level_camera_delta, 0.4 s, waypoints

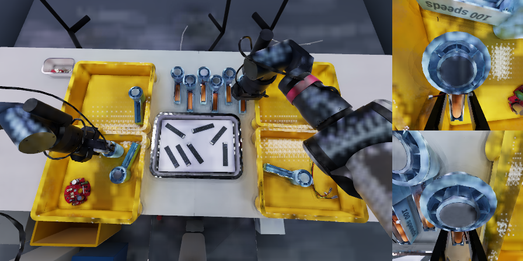R 196 585 316, 0 100 9, 100 0 -1, 26. L -378 591 107, 8 100 -2, -17 -1 -99, 33. Camera 622, 0 96 28, 100 0 0

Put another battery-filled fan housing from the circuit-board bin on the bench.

R500507504500500500474 L500500500500500500467
